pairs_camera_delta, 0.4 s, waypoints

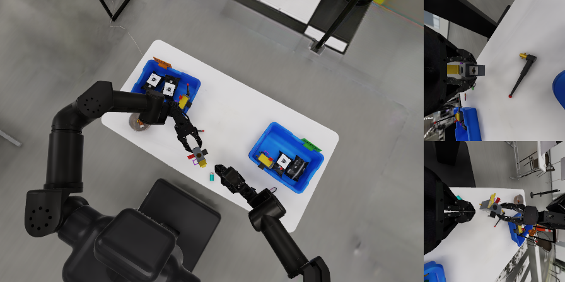R 28 128 1024, -51 -36 78, 70 -71 13, 0. L -82 35 1065, 32 69 65, 87 -48 7, 40. Camera 1152, 0 -17 -98

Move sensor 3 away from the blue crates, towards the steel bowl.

R: position x=-1 y=+0 z=+0 rotation rx=-0.2 ry=+0.1 rz=+0.5 | L: position x=-20 y=+9 z=+5 rotation rx=+0.0 ry=+1.2 rz=+7.4 grip=-40
